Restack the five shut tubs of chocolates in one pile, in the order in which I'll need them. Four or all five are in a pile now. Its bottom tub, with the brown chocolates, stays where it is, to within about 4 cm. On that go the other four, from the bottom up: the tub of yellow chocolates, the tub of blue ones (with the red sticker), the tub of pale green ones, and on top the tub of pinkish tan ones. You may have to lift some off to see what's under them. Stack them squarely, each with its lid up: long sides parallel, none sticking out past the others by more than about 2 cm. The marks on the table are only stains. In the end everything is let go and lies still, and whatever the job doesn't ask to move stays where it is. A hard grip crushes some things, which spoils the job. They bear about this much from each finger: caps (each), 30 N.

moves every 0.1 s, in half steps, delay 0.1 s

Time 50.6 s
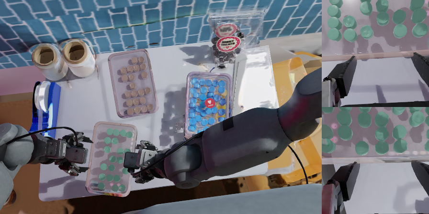C577 R479795280459590514513491599071e581673295 L449794285543590503490508401070e395673212

R485488504 L519496495
R485488504 L519496495
R485488504 L519496495
R485488504 L519496495
R485488504 L519496495
R485488504 L519496495
R487462504 L519470497
R487436506 L521442497
R498406514 L531414506
R511390520 L545398510
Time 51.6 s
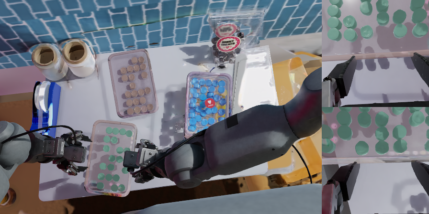C577 R480787280459590514514491599071e585669296 L449786285542591503490508401070e392670211

R523402525 L558410518
R528422528e540430532 L562432521
R538442532e536428529 L571450524
R541454538 L575460527
R545466537501498504500 L579470525
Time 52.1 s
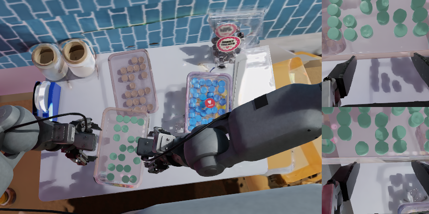C577 R490770286458590514514491599071e596654302 L460770291542591503490508401070e391669213

R545472537 L579476525
R549476537 L581482526
R548478535e538448499 L581486526501500496500
R547480537502498502500e537450497 L581486526
R547480537 L581486526
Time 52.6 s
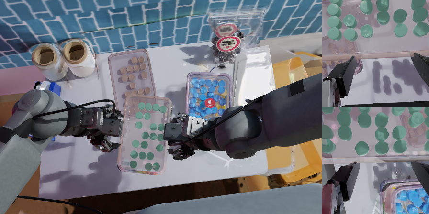C577 R506767294458590513513492599071e608642301 L475766298542591504491508401070e398677220

R547480537 L581486528
R546480535 L579486525
R545480537 L579486525499500496500
R545480539501498504500 L579486525
R547480539 L579486525
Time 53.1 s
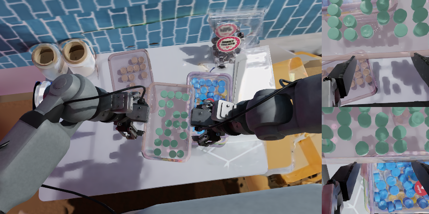C577 R521764302458590513512492599071e619632296 L491764306542591504492508401070e407684230

R547480539 L579486527
R545484537e537478467 L579488525
R545484537501498504500e535484467 L577490525499500496500
R543488538 L577494525
R539490538 L571496524
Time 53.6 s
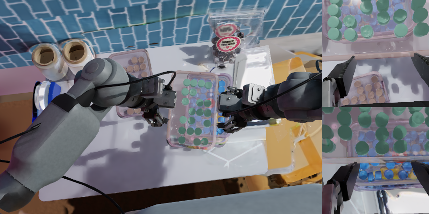C577 R537763310458590512511492599071e627626289 L507763314543590504493508401070e418689240

R521492525 L553496514
R511496520 L545502508e535514509
R509500520 L541508508e535514507
R512500518 L544504504
R502504514 L534508501
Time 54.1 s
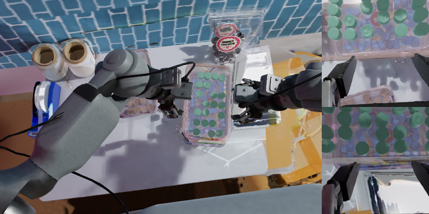C577 R546765315458590512511492599071e630624287 L516764319543590505494508401070e426692245

R496506512 L529510498
R491506507 L523512495
R489504507501496504500 L521508495
R485502506 L519508495
R485502506 L517508492
